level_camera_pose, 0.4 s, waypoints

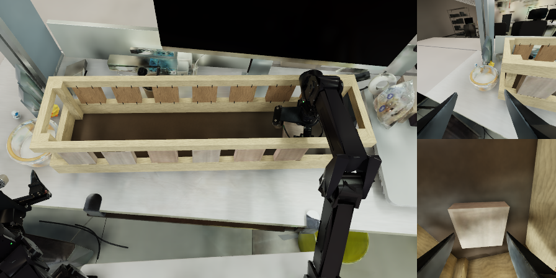R 327 824 460, 10 99 3, 21 -5 98, 87. L -460 707 243, -30 25 92, 95 1 31, 86. Camera 892, 3 89 46, 100 -3 0
R582706365510599503521495598087 L385677311470525592595501531086

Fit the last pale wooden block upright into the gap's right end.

R582709366510599504521494598087 L385677311470525592595501531087
